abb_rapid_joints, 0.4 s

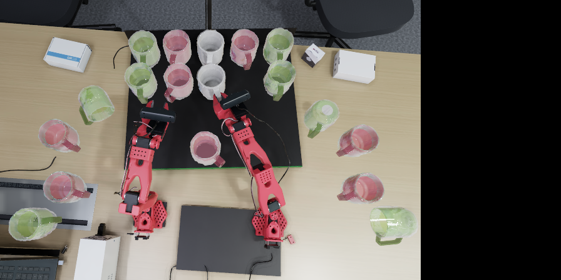R joints -28 52 -50 26 -89, 366 -10 105, 79 40 -47, -45 89 0, 12. L joints 7 -16 10 38 92, 290 162 182, 84 -9 -53, -12 -99 -1, 35. Camera 2 0 919, 25 1 -97, 6 -100 0
T_ROB_R: MoveAbsJ [-27.9,51.9,-50.3,26.1,-88.9], vmax, fine, tool0;
T_ROB_R: g_MoveTo 12.1;
T_ROB_L: MoveAbsJ [6.8,-15.8,10.1,37.5,91.7], vmax, fine, tool0;
T_ROB_L: g_MoveTo 35.0;

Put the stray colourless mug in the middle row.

T_ROB_R: MoveAbsJ [-28.3,54.2,-52.6,26.9,-89.0], vmax, fine, tool0;
T_ROB_R: g_MoveTo 0.0;
T_ROB_L: MoveAbsJ [6.4,-16.1,10.1,37.4,91.3], vmax, fine, tool0;
T_ROB_L: g_MoveTo 35.7;
